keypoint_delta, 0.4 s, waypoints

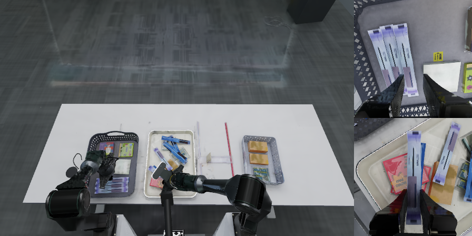R -53 964 266, -29 91 28, 56 -8 82, 19. L -333 967 292, -3 100 0, 10 0 100, 30. Camera 1031, -1 84 54, 100 1 0

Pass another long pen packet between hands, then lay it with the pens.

R477480508507498515494500494 L562468524514500505490500501
